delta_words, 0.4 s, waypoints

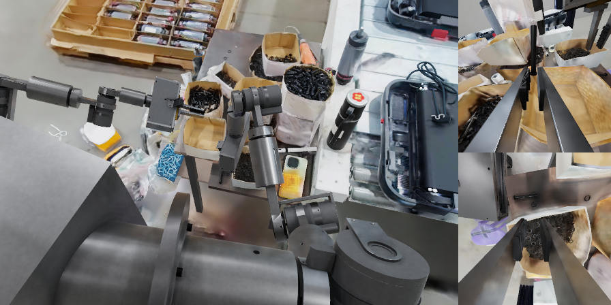R 10 993 574, -2 100 -1, 29 2 96, 17. L -103 953 742, 94 35 -2, -11 22 -97, 9. Camera 1079, -1 85 53, 100 1 0

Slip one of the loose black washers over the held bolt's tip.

R left 24 down 1 away 5 tipaway 1 ccw 7 tipright 1 L right 0 tipaway 0 close 4
